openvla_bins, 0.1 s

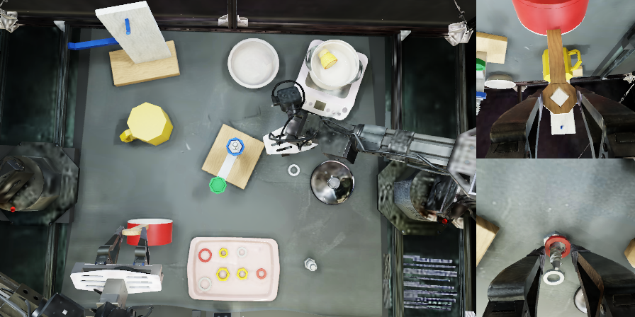R 135 -32 844, 0 9 100, 97 -24 2, 26. L -208 147 658, -1 -58 81, -100 -2 -2, 36. Camera 860, 1 -9 -100

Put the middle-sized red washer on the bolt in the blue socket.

128 128 125 128 128 128 0 128 128 128 128 128 128 0
